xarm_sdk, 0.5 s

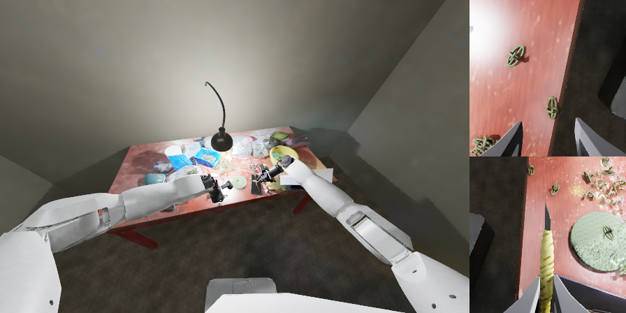R 619 -104 140, -14 73 -67, 98 19 0, 10. L 538 137 82, 10 -23 -97, -92 -38 0, 41. Base. Camera 158 58 839, 70 -2 -72, -2 -100 1
right.set_servo_cartesian([619.4, -104.4, 140.0, 179.8, -47.8, 101.3])
right.set_gripper_position(96)
left.set_servo_cartesian([537.9, 137.0, 82.2, -179.7, -14.4, -67.6])
left.set_gripper_position(383)
base.move(0.0, 0.0, 0.0)

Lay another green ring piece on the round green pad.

right.set_servo_cartesian([619.4, -104.5, 139.9, 179.9, -47.7, 101.1])
right.set_gripper_position(0)
left.set_servo_cartesian([528.7, 142.9, 57.2, -179.5, -14.6, -68.2])
left.set_gripper_position(391)
